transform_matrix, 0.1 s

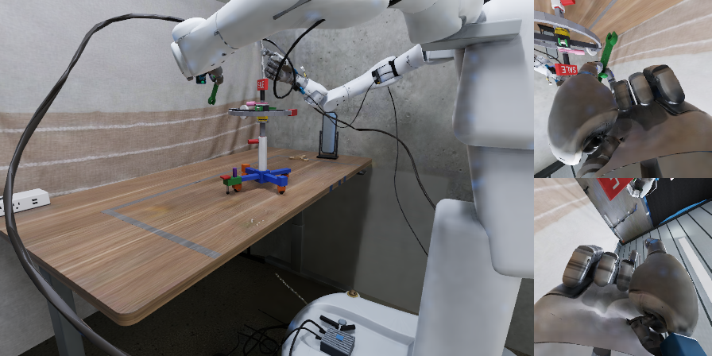R 568 -46 469, -7 100 3, -93 -5 -36, 25, tips -49 -145 233, -46 -176 232, -20 -142 134, 1 -143 131, 21 -149 123. L 580 224 375, 23 -66 -71, 90 -13 41, 7, tips -60 157 215, -60 172 216, -32 149 122, -11 151 120, 9 157 112. Camera -16 916 329, 50 -82 -27, -85 -52 0
right matrix: 0.360 -0.931 -0.066 0.568 0.048 -0.052 0.997 -0.046 -0.932 -0.362 0.026 0.469; gripper: 0.025; thumb: -0.049 -0.145 0.233; index: -0.046 -0.176 0.232; middle: -0.020 -0.142 0.134; ring: 0.001 -0.143 0.131; little: 0.021 -0.149 0.123
left matrix: 0.364 0.904 0.226 0.580 0.738 -0.131 -0.662 0.224 -0.568 0.408 -0.715 0.375; gripper: 0.007; thumb: -0.060 0.157 0.215; index: -0.060 0.172 0.216; middle: -0.032 0.149 0.122; ring: -0.011 0.151 0.120; little: 0.009 0.157 0.112

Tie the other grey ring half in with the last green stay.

right matrix: 0.360 -0.931 -0.066 0.568 0.048 -0.052 0.998 -0.046 -0.932 -0.362 0.026 0.469; gripper: 0.028; index: -0.045 -0.175 0.232
left matrix: 0.371 0.908 0.196 0.571 0.606 -0.076 -0.792 0.180 -0.704 0.413 -0.578 0.403; gripper: 0.000
